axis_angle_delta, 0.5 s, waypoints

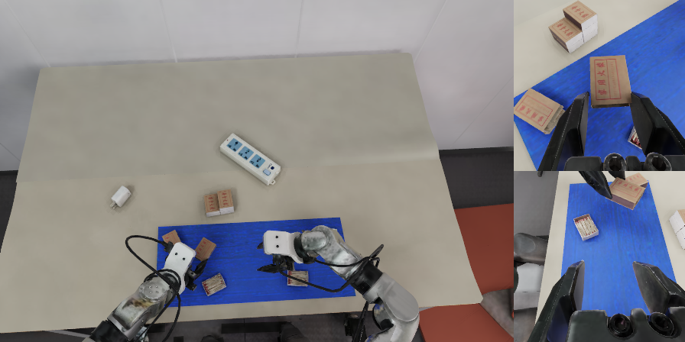R 285 0 102, -5 76 -65, 100 6 -1, 46. L 295 148 77, 65 -43 -63, -55 -84 0, 36. Camera 60 19 1020, 44 -1 -90, 0 -100 1

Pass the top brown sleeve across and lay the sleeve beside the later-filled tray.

right position: 0.0 0.0 0.0; rotation: -0.63 0.75 -0.19 0.1; gripper: 4.7
left position: -0.8 -3.1 0.1; rotation: 0.01 0.00 -1.00 22.9; gripper: 3.5
